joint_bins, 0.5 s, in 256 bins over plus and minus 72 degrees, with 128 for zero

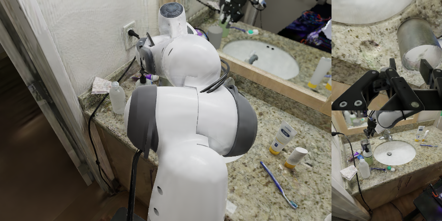R joints 16 37 15 -85 -18 142 17, 712 375 154, 35 14 -93, -34 94 1, 42. Camera 3 -1 813, 55 33 -76, 51 -86 -1

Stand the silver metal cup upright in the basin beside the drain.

129 129 127 129 128 128 128 120
